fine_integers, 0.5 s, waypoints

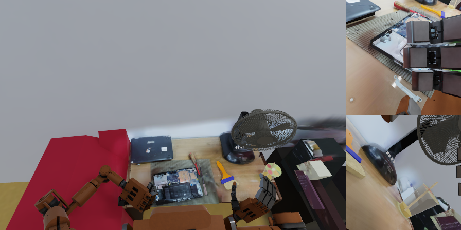R 322 -430 129, 93 0 -36, 2 100 5, 114, tips -129 -30 147, -226 -162 112, -204 -195 108, -177 -221 95. L 311 191 62, 54 -10 -84, 11 -98 19, 10, tips -136 67 121, -117 89 117, -82 103 112, -60 128 102. Camera -61 17 1226, 67 -3 -74, -6 -100 -1
32185,-42968,12900,472,19343,360,11400,-12896,-3004,14729,-22584,-16205,11150,-20390,-19503,10806,-17675,-22140,9467,31098,19080,6177,28637,2437,8288,1021,-13550,6748,12065,-11693,8899,11683,-8212,10310,11227,-5991,12767,10168

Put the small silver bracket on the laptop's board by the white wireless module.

32152,-43176,12839,473,19356,361,11400,-12894,-2998,14732,-22523,-16170,11200,-20388,-19501,10809,-17656,-22128,9485,38322,7992,6226,29586,10499,5306,909,-13536,6695,12126,-11704,8914,11706,-8200,10297,11221,-5971,12743,10157
